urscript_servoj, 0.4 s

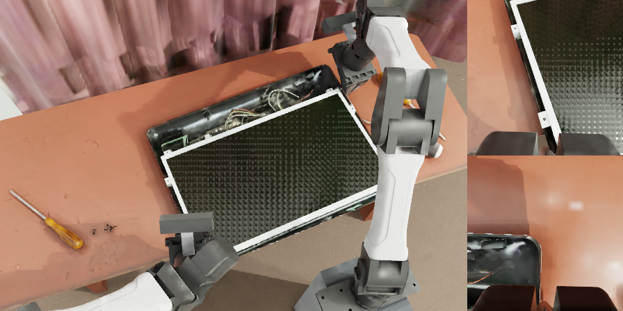R joints -22 134 112 -58 -12 -23, 429 -462 20, 23 12 -96, 5 -99 -12, 0. L joints -71 99 51 -15 -33 -46, 177 -2 13, 64 -18 -75, -28 -96 -1, 0. Camera -71 4 973, 41 -15 -90, -35 -94 0
servoj([-0.3873, 2.3353, 1.9505, -1.0069, -0.2053, -0.4051]) # right
rq_move(255) # right
servoj([-1.2376, 1.7194, 0.8861, -0.2640, -0.5768, -0.8025]) # left
rq_move(255) # left

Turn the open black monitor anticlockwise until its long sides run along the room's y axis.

servoj([-0.2926, 2.4034, 2.0788, -1.0765, -0.3180, -0.4480]) # right
servoj([-1.3469, 1.7738, 1.0361, -0.4100, -0.6402, -1.0868]) # left
